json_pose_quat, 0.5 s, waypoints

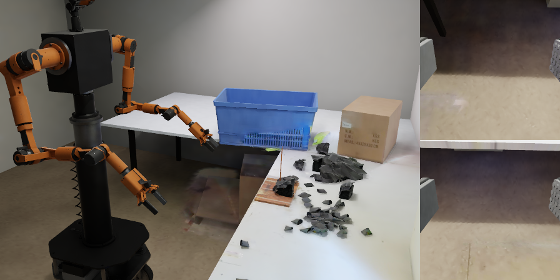R 611 -389 182, 74 2 -67, 2 -100 0, 73. L 561 403 140, 75 2 -66, 3 -100 0, 73. Base. Camera 1279 -1654 987, -32 88 -34, 94 34 0
{"right": {"position": [0.611, -0.389, 0.182], "rotation": [0.005, -0.914, -0.011, -0.407], "gripper": 0.073}, "left": {"position": [0.561, 0.403, 0.140], "rotation": [0.006, -0.911, -0.013, -0.413], "gripper": 0.073}, "base": [0.000, 0.000, 0.000]}

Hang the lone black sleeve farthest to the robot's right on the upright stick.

{"right": {"position": [0.610, -0.389, 0.181]}, "base": [0.025, -0.001, 0.022]}
